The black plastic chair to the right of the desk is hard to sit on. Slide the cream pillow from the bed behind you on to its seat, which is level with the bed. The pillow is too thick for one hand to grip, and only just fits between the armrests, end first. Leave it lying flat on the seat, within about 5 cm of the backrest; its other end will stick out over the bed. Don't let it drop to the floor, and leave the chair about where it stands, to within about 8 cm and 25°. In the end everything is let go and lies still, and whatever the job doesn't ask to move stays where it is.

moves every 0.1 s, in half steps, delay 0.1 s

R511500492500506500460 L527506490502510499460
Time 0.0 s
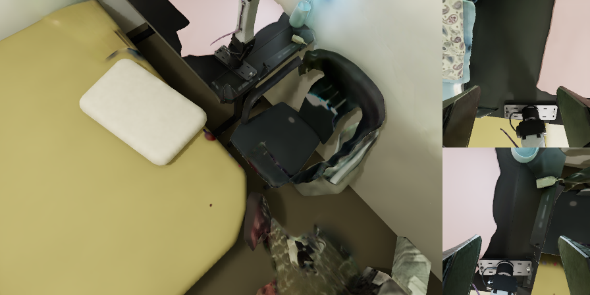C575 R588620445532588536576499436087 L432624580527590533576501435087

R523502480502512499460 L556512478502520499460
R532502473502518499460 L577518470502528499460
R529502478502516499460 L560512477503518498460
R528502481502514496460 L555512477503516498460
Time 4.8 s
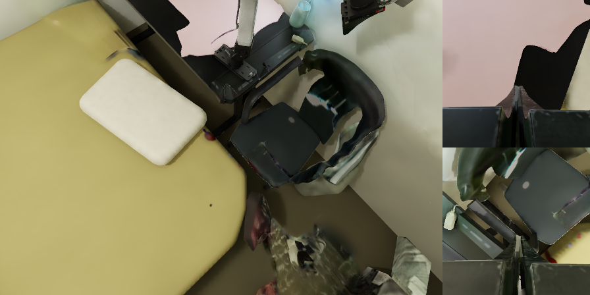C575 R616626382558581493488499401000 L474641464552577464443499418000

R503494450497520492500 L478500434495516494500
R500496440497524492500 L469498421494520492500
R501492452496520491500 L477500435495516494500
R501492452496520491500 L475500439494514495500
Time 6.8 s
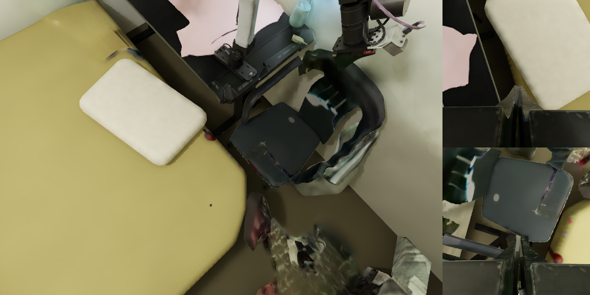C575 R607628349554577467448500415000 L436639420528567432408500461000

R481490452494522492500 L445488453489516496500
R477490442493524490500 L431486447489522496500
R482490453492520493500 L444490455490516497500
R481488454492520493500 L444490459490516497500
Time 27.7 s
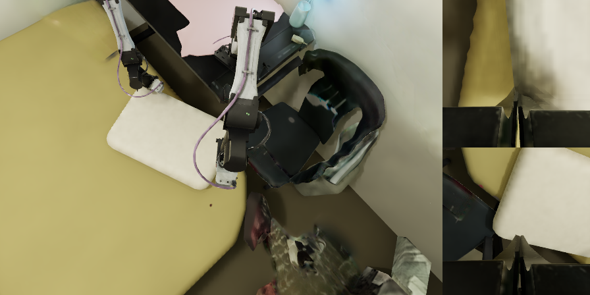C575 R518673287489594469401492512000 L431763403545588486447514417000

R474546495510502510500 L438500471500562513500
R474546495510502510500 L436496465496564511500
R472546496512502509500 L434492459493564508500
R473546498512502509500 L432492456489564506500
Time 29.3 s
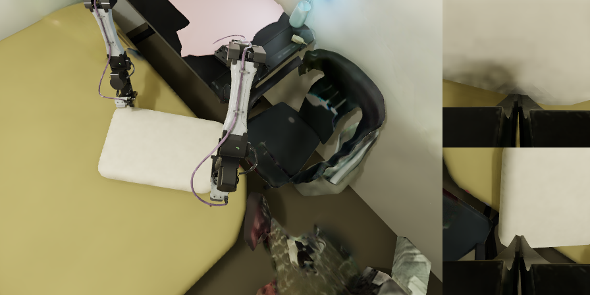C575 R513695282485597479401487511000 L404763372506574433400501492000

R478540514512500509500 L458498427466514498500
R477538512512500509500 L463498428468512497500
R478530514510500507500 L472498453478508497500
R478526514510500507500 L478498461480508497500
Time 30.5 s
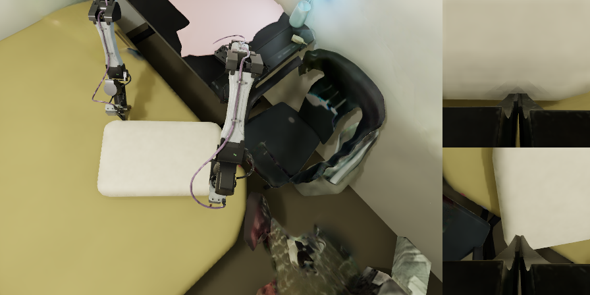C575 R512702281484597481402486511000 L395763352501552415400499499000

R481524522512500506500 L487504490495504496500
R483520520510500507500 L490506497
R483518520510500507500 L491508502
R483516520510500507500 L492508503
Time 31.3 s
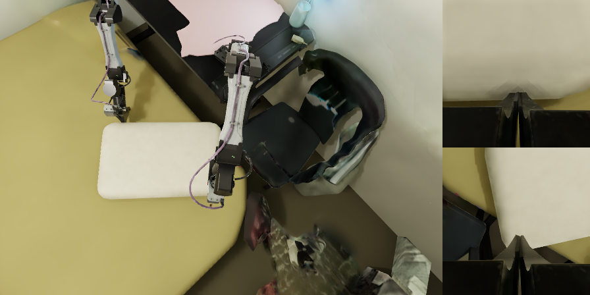C575 R510704281482597484402483511000 L395762350500550413400500500000

R502502509 L496508505
R503498508 L501506504
R505498506 L504506505
R505498506 L505506504
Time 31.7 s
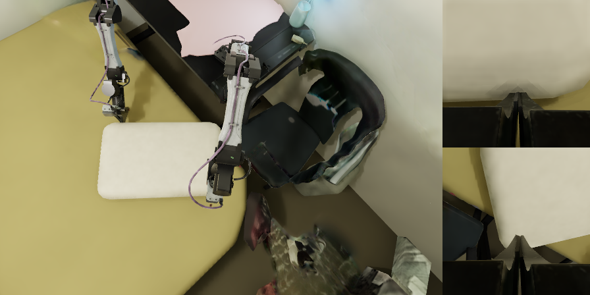C575 R509705282480597485402482511000 L393762350499550413400501501000

R505498506 L505506504
R504498505 L505506504
R502498503 L505506504
R502498503 L505506504
L505506504
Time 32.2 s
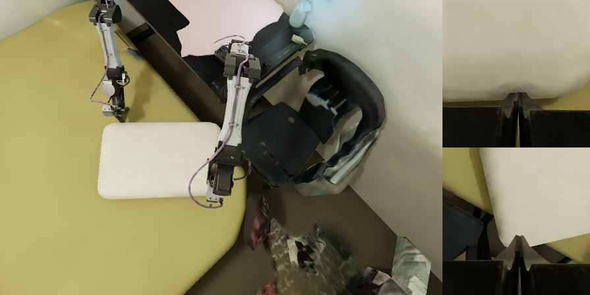C575 R509705283480597486402482511000 L393762350499550413400501501000

L502506503
L502504503
hold
hold
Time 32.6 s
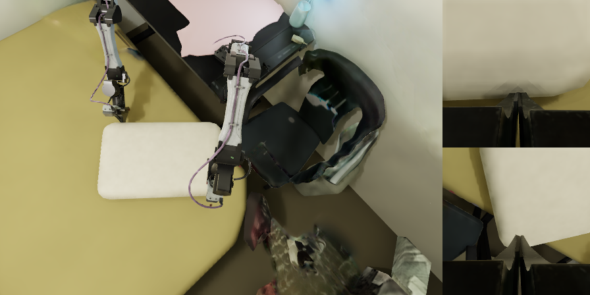C575 R509705283480597486402482511000 L393763350499550414400501501000

hold
R494520479493504500500 L498484521508502501500
R489542458485508504500 L498466541517502502500
R485560439479510506500 L497442550521502502500
R479578426475514506500 L498368501501500502500
R481560434476514505500 L498360464488500501500
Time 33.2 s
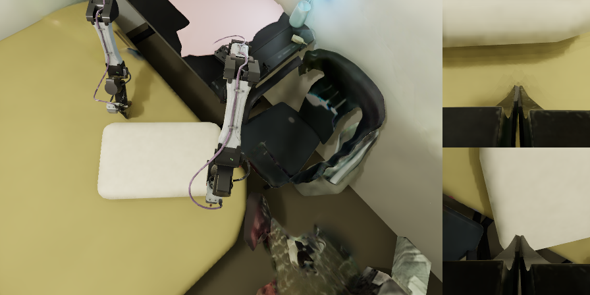C575 R509710281480597484403481512000 L393769364500564423400501501000

R479550421470516507500 L502356459486496501500
R475544409463518508500 L504368475487494500500
R475534416466514508500 L506402491493494500500
R473546420466516508500 L508390481489492498500
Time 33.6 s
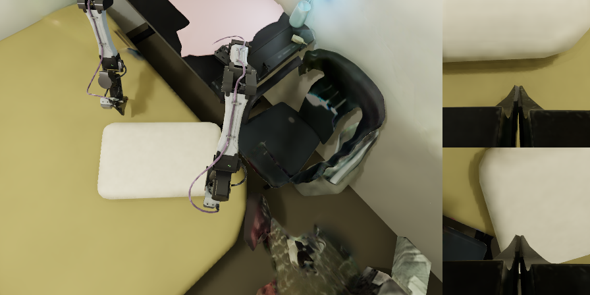C575 R507719275477595479404480518000 L393755362500563422400501501000

R472554419465518506500 L511372472485488496500
R466562408459522508500 L515356474485486496500
R470548423465518506500 L514368469483486498500
R467546422462520506500 L510366470483486498500
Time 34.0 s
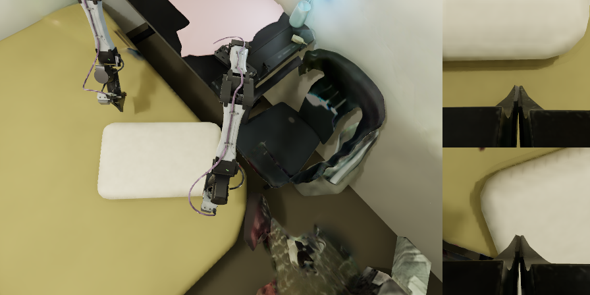C575 R506729269473592471405480525000 L395745362504562421400503498000

R467544415458520507500 L513374480485484496500
R461552404453522508500 L512372489488484497500
R469542421460518507500 L506390488489486498500
R471542434466516505500 L505380486486486498500
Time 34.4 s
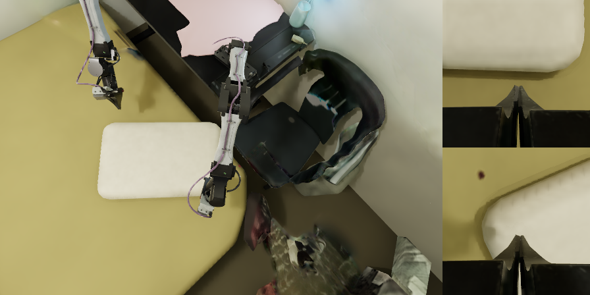C575 R503738262469588463407481533000 L398733360510558419400506493000

R475538439466516505500 L506376491486484498500
R474542435464516505500 L508370497486482498500
R477532445470514503500 L505386494487486500500
R479536456475510504500 L506380495484486499500
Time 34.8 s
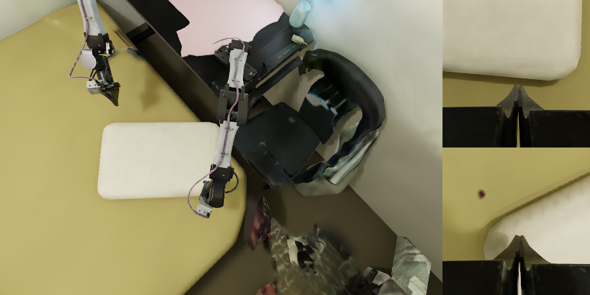C575 R502747259466584458409483539000 L399719358516553417401508486000

R480534460477508502500 L508378501484484499500
R480540457477508502500 L510372507486482498500
R482532463481508502500 L505386504486484498500
R484536469484508502500 L505378504484484499500
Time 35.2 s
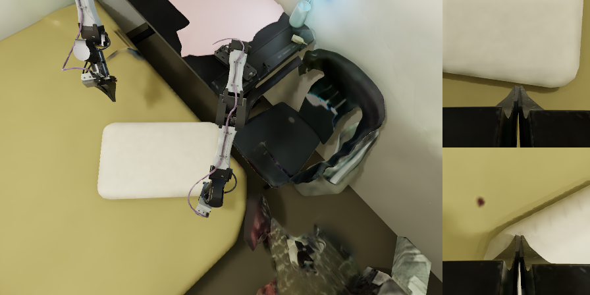C575 R501753257465583456410483540000 L401710358521549416402509481000

R486540471484508502500 L507380510484484499500
R485546474484508502500 L512374516484482499500
R488538477486506501500 L510390513486484501500
R490528497492510499500 L508384514483484500500
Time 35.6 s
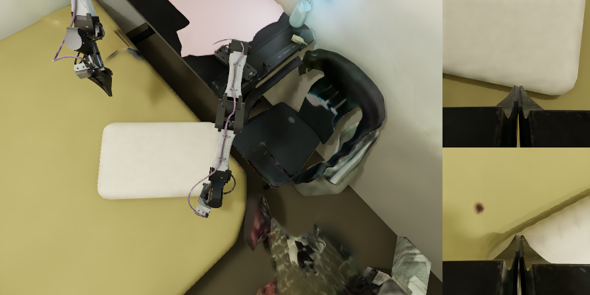C575 R501759256465582455410484540000 L402698359526544414404510475000

R495522516499512496500 L507382520483482500500
R498526534505514494500 L509376526483482500500
R496528535506514495500 L507390520486484501500
R501522552511514494500 L510384523483484500500
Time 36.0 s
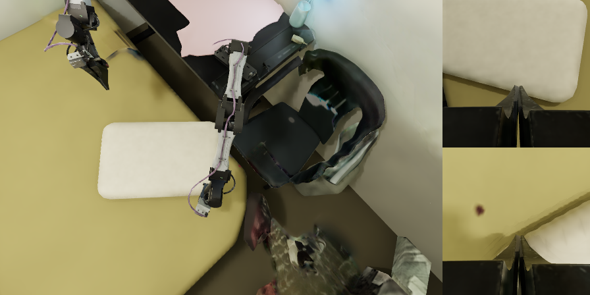C575 R501761258465583456411485543000 L404685360533538414406510468000

R503512558514516492500 L512384529483482500500
R507504567517516490500 L512378536483480500500
R502496546511514492500 L509394528484484502500
R506488541511514492500 L510390533481484502500
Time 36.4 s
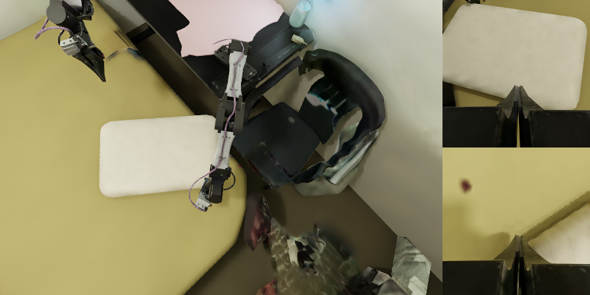C575 R503764266466587464412484545000 L405675362538534414408509463000

R508486541512512489500 L512392539484482502500
R514484552515512486500 L513386548481480502500
R513486540513510488500 L508398537484484502500
R516486541512512486500 L508394541482484503500
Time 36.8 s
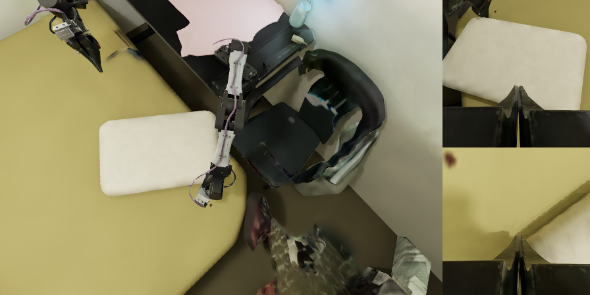C575 R504764273467590471413484547000 L407664365544528415410508456000

R518486544514516485500 L510394547482484503500
R522484556515518484500 L515388556481480502500
R518484541512516486500 L510406547484484502500
R521486552514522485500 L505428534487488502500
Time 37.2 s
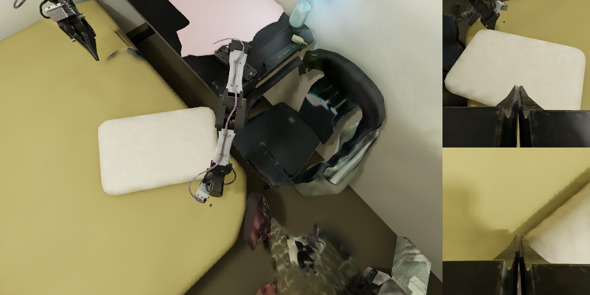C575 R506764281469593481416483551000 L409650370550522416414505449000

R525484564512528483500 L502458526492492503500
R525472574514534485500 L501472522495494504500
R524460572512536486500 L498472521495496504500
R516432538512518493500 L497472520495496504500
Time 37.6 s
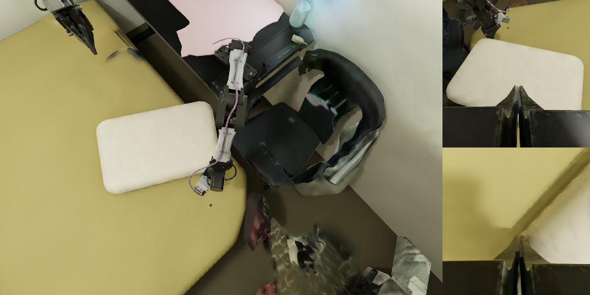C575 R509764290472595490421483559000 L409649371552521417415504448000

R509408508512498499500 L498470517495498504500
R504410489507490500500 L498472511494498502500
R497410490511476504500 L502484506
R492414499513464508500 L501500502
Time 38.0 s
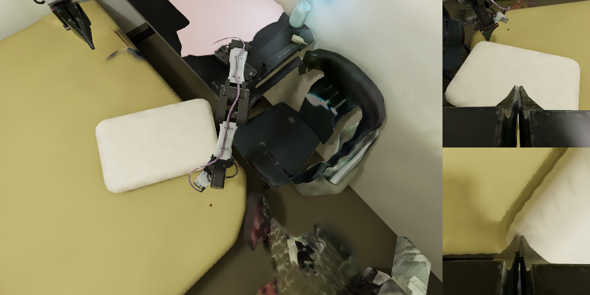C575 R509753294473596496421480558000 L409644373553519417416502446000

R482428516518454511500 L499508498
R476440525520450513500 L499508498
R479456518516462511500 L499506498
R476468518513464510500 L499506498
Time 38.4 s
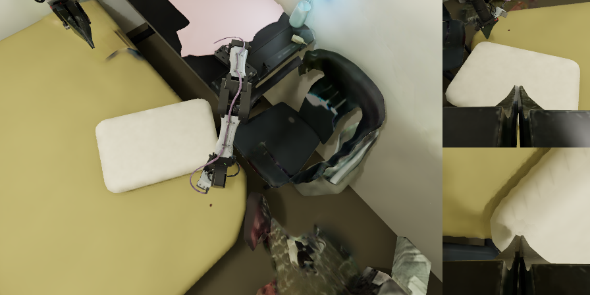C575 R507747297470596499413473542000 L409644373553519417416502446000

R475472516511466512500 L500504497
R474472515508468511500 L499502496
R476472495502474509500 L499502496
R476470481497478510500 L499502496
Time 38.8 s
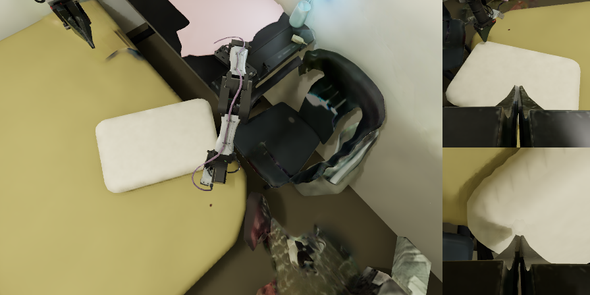C575 R506747305468595505408468522000 L409645373553520418416502446000

R476472475494478509500
R477472480494478509500
R477474482494480509500
R477474482494480509500
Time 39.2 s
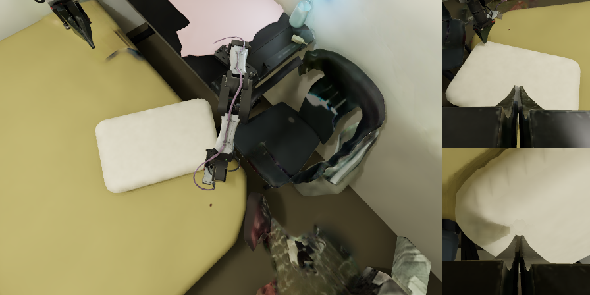C575 R504746307466594506407466511000 L409645373553520418416502446000

R479474476492484509500
R481474472490488507500
R485474466488494507500
R485474466488496507500
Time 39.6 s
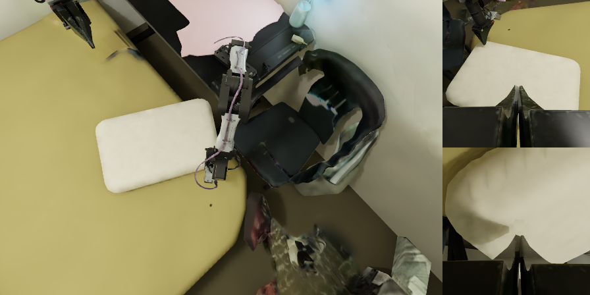C575 R503746308465594505407465505000 L409645373553520418416502446000

R486474468488498507500
R487474470488498507500
R490478473489500506500
R493486480492500503500
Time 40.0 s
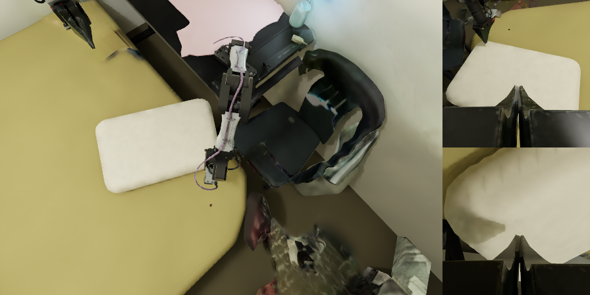C575 R502744305463593502407463505000 L409645373553520418416502446000

R497496492
L499494498
L499494498
L500494500
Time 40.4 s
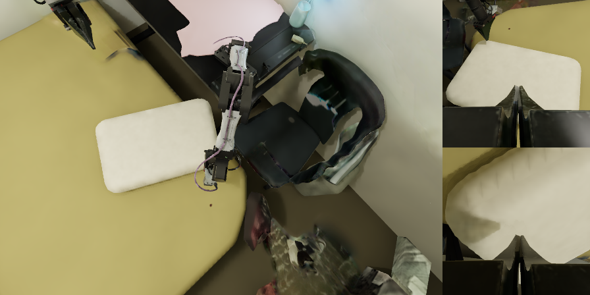C575 R502743303462593499408462506000 L409645373553520418416502446000

L500496500
L499496498
L500496500
L500496500
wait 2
R497524522510502500500
R494546545518504501500
R493552550520504503500
R503570555520504497500
R517580552517504492500
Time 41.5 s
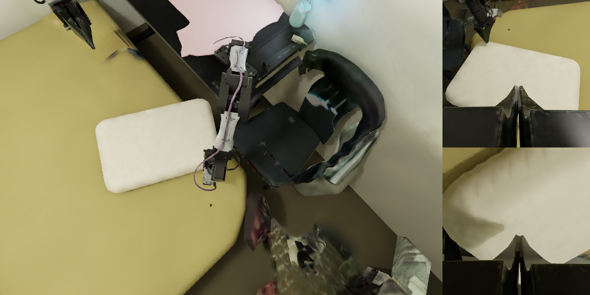C575 R501745306461592502408461505000 L409645373553519418416502446000

R524582539510504487500
R528582527505504484500
R532564489492504483500
R536554465484502482500
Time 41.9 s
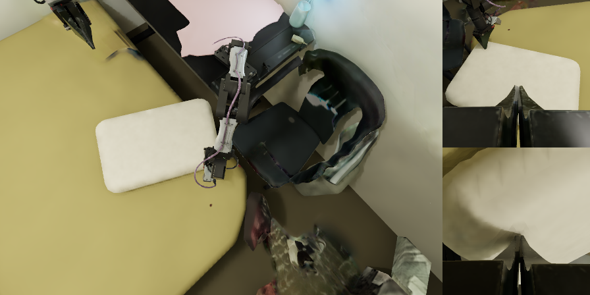C575 R501751310462592508408462503000 L409645373553519418416502446000

R542550446476502481500
R547548425467500480500
R560550413469502476500
R575554404472502476500
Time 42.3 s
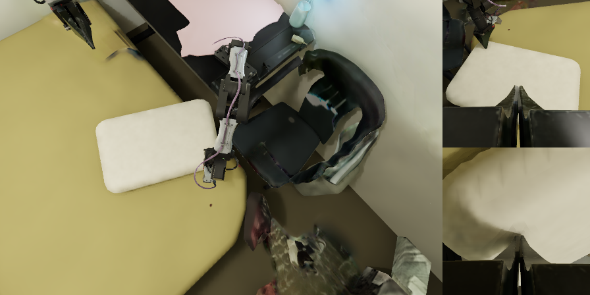C575 R501751308463593506407462504000 L409645373553519418416502446000

R599558409480504470500
R618564434489506466500
R632568476503510458500
R628572514515512456500
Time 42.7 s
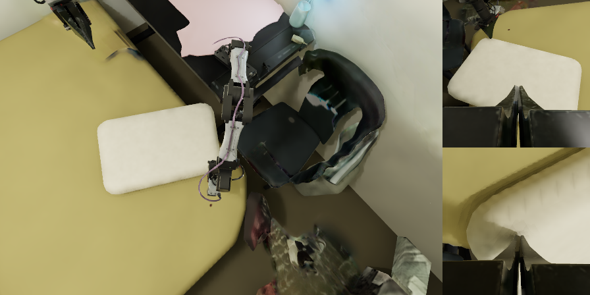C575 R509752290467594492406468509000 L409645373553519418416502446000

R606560538525514464500
R586542541523514470500
R573532538519514476500
R566530541519512478500
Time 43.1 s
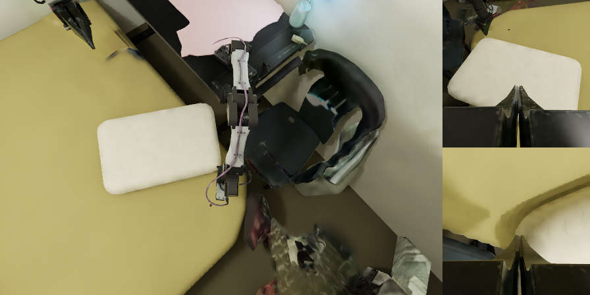C575 R522756287481598495403481512000 L409645373553519418416502446000

R562532539518508481500
R556534538518508484500
R553534541516506485500
R548534541516506485500
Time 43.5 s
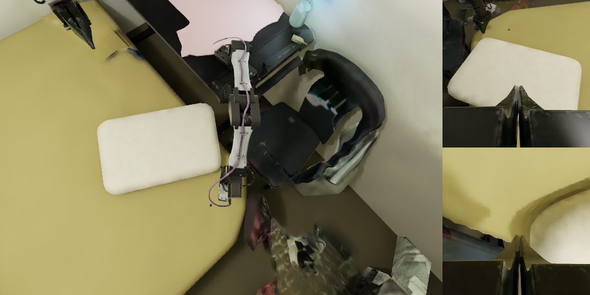C575 R526756286484599496402485515000 L409645373553519418416502446000

R547534540516506485500
R544534539516506485500
R540534537516504488500
R534534539516504488500
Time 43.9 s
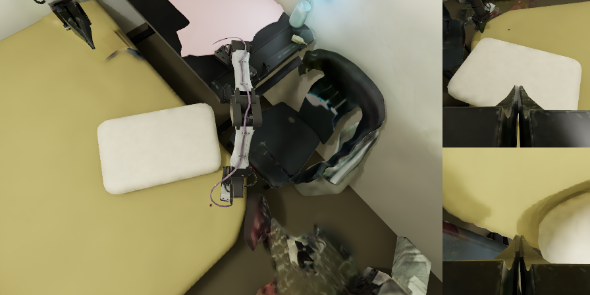C575 R529756286486599496402487516000 L409645373553519418416502446000

R533534540517504490500
R530534540516504491500
R528534541516502491500
R528534541514502489500
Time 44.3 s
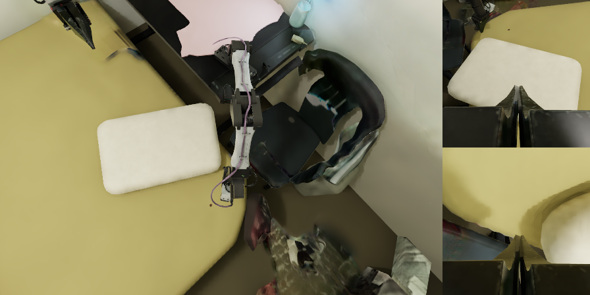C575 R530756286486599497402487517000 L409645373553519418416502446000

R525528536514502492500
R516518525510502493500
R507504510
R502494496
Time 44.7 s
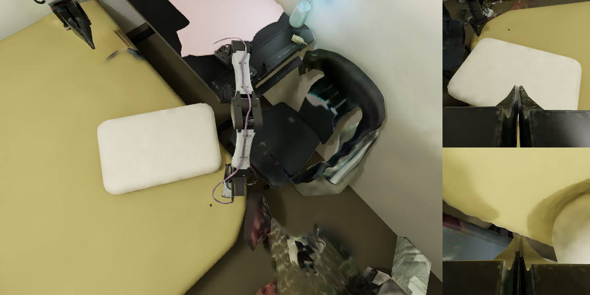C575 R533761292490599504402489517000 L409645373553519418416502446000

R498494491
R497494492
R495494494
R496496495
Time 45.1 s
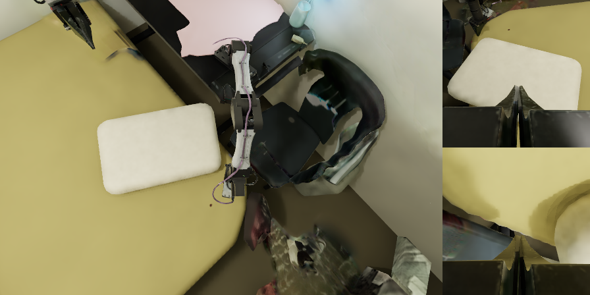C575 R533761292491599504402490517000 L409645373553519418416502446000

R496496495
R498496497
R498496497
R498496497
R498496497
R500496497
R500496497
R500496497
R500496497
R500496497
hold
R495500494487492492500 L498514497503502500500
R490500490475484484500 L498528494507504500500
R473502468471484484500 L496540491510506500500
R453498423460486487500 L496554488512508499500
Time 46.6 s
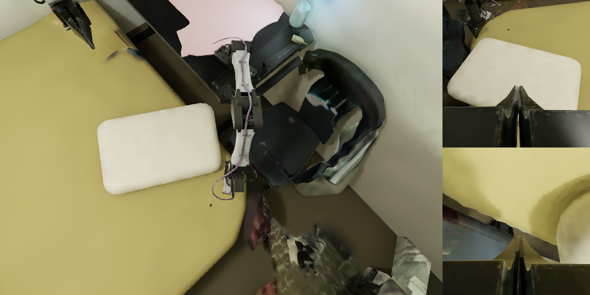C575 R533762297494600505401494514000 L409645373553520417415502447000

R434496395458490494500 L496566488514508499500
R425496399463492500500 L498578487519508498500
R446494418471492502500 L499576488517506500500
R442502436477494510500 L499578488519506498500
